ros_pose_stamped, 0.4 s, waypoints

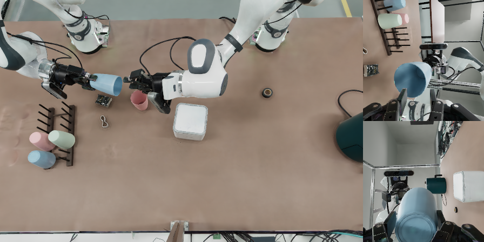R 439 -301 317, 26 97 0, 1 0 -100, 63. L 466 -168 362, -22 -93 -30, -6 -30 95, 36. Camera 873 34 1054, -35 -1 -94, 0 100 -2
right_pose: {position: {x: 0.4394, y: -0.3008, z: 0.3169}, orientation: {x: -0.701, y: 0.090, z: -0.095, w: 0.701}}
right_gripper: {position: 0.0629}
left_pose: {position: {x: 0.4658, y: -0.1675, z: 0.3621}, orientation: {x: 0.802, y: -0.090, z: -0.071, w: 0.586}}
left_gripper: {position: 0.0361}

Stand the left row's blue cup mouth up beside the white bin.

right_pose: {position: {x: 0.4429, y: -0.2825, z: 0.3081}, orientation: {x: -0.663, y: 0.085, z: -0.087, w: 0.739}}
right_gripper: {position: 0.0237}
left_pose: {position: {x: 0.4679, y: -0.1712, z: 0.3643}, orientation: {x: 0.800, y: -0.090, z: -0.070, w: 0.590}}
left_gripper: {position: 0.0364}
